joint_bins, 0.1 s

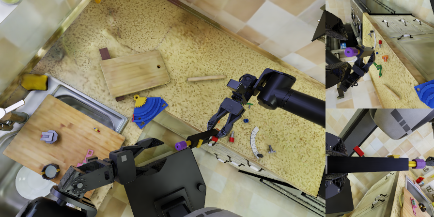R joints -76 -66 106 -87 -62 4 88, 277 -215 138, -54 77 -33, 75 27 -60, 32. L joints -43 70 -50 -133 -133 -18 46, 305 18 258, -9 -88 -46, 97 -18 15, 45. Camera 363 79 799, 13 -20 -97, -36 -92 14

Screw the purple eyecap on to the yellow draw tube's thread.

128 128 128 128 128 128 128 0 125 123 128 126 133 118 125 127
